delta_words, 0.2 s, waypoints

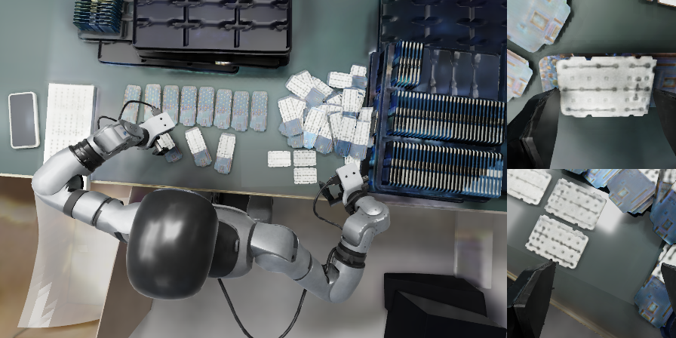R 229 730 11, -25 82 51, 91 1 42, 78. L -275 779 123, 16 98 8, 54 -2 -84, 68. Camera 810, 0 100 5, 100 0 0

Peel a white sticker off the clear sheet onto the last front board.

R right 0 open 1 L left 4 down 2 away 6 tipaway 1 tipleft 1 close 10
